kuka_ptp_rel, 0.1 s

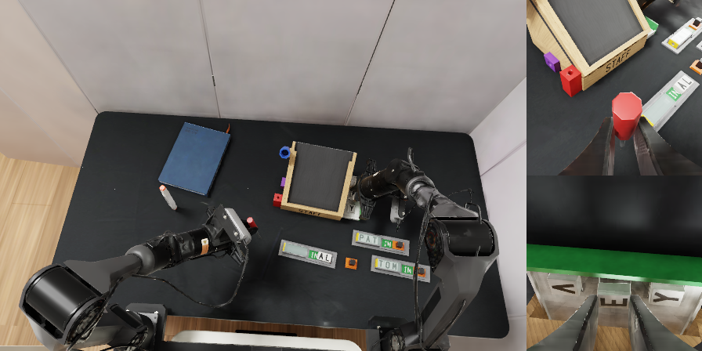R joints 3 115 -66 23 37 83, 385 -228 37, 15 27 -95, -98 15 -11, 21. L joints -31 87 -22 47 -34 -36, 241 57 142, 42 -73 -54, -80 -58 16, 14. Camera -15 18 1012, 41 2 -91, 5 -100 1

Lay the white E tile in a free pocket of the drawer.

R: PTP_REL {A1 -0.24, A2 0.29, A3 0.07, A4 0.46, A5 -0.33, A6 -0.53}
R: GRIP(15.0)
L: GRIP(0.0)
